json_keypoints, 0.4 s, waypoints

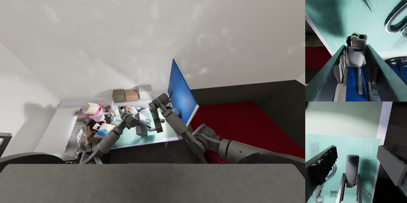R 450 -57 109, 4 -18 -98, -98 -21 0, 60. L 447 17 68, 9 -53 -84, 99 16 0, 26. Base. Camera 62 -1 898, 64 0 -77, 0 -100 0
{"right": {"points": [444.7, -34.7, 227.0, 488.5, -48.4, 109.2, 410.5, -65.1, 109.1]}, "left": {"points": [436.8, 81.6, 168.7, 469.7, 21.1, 67.9, 424.7, 13.8, 67.8]}, "base": [0.0, 0.0, 0.000]}

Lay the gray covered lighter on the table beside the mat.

{"right": {"points": [447.0, -27.1, 222.0, 489.1, -41.9, 104.1, 413.1, -58.1, 104.6]}, "left": {"points": [432.2, 44.2, 170.3, 455.6, -17.5, 69.6, 436.0, -21.7, 69.6]}, "base": [-0.1, -0.1, 0.000]}
